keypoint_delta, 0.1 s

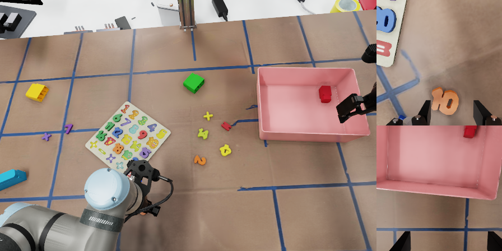R 380 557 254, 0 100 0, 100 0 4, 87. L -184 764 77, 0 100 0, 93 0 -38, 54. Camera 808, -6 91 41, 100 6 0

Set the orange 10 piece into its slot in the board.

R500500500496500499505500500 L492527502504499497496499500
